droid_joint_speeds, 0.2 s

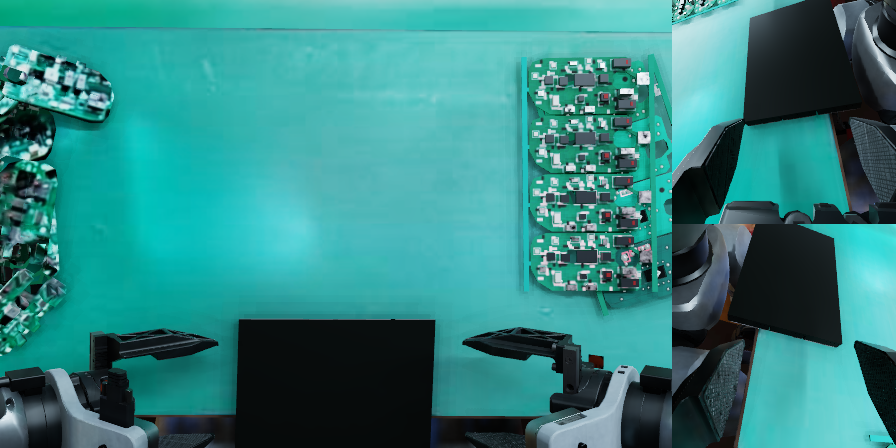R joints 19 -80 37 -18 -1 -37 16, 69 -102 40, 10 84 -53, 96 7 29, 69. L joints 33 70 -15 -20 2 -35 -33, 68 98 37, 9 -83 -54, -96 7 -27, 68. Camera 154 9 694, 6 -1 -100, 0 -100 1

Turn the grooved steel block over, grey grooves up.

[0.15, 0.32, -0.19, 0.35, -1.05, -0.47, -0.69, 0.24, -0.03, -0.39, 0.12, 0.52, 0.87, -0.86, 0.50, 0.24]
